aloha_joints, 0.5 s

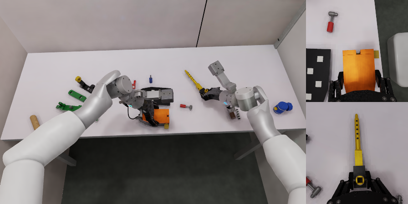R joints 52 34 -55 -55 44 36 21, 641 -240 28, 57 34 -75, 52 -86 1, 24. L joints -73 18 85 -57 -26 28 -58, 512 -13 57, 0 -49 -87, -100 1 0, 64. Camera 147 -7 867, 47 1 -88, 0 -100 -1
[-1.282, 0.320, 1.482, -1.000, -0.455, 0.481, -1.018, 0.88, 0.915, 0.600, -0.958, -0.967, 0.769, 0.630, 0.374, 0.33]

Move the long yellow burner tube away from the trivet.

[-1.282, 0.320, 1.483, -1.000, -0.455, 0.481, -1.018, 0.39, 0.904, 0.593, -0.958, -0.955, 0.769, 0.617, 0.371, 0.00]
